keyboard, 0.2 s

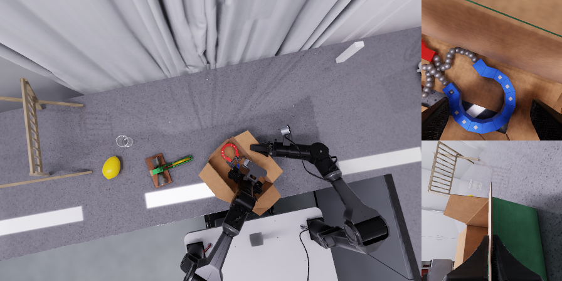R 166 752 33, -96 26 10, 28 92 26, 3. L 147 837 -80, 19 94 29, 85 -1 -52, 85. Camera 867, 0 100 8, 100 0 0

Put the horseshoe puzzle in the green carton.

R> x3 L> r24 s1 x1
